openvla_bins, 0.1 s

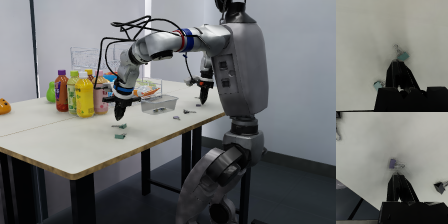R 146 -43 1506, -13 97 21, -25 -24 94, 0. L -164 19 1165, -25 81 53, 75 -18 63, 0. Camera 351, 0 -97 -25

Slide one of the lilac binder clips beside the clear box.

122 128 126 127 127 128 0 127 128 129 126 142 130 0
